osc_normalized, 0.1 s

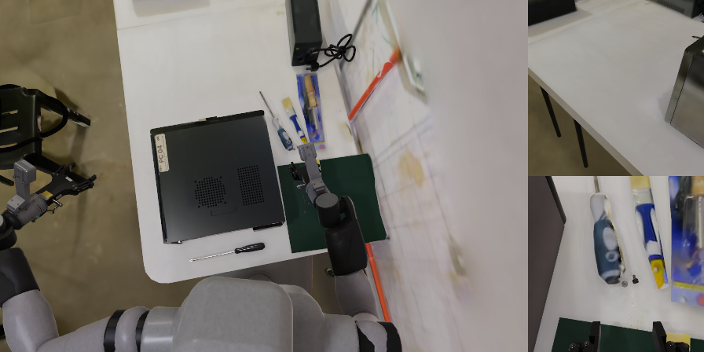R 441 -125 53, 65 22 -73, 32 -95 0, 46. L 360 531 148, 70 -40 -59, -48 -88 2, 70. Camera 167 -18 1154, 20 1 -98, 5 -100 0

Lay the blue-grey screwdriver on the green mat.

[0.112, 0.080, -0.002, -0.002, 0.004, 0.053, -0.46, 0.000, 0.000, 0.000, 0.000, 0.000, 0.000, -1.00]
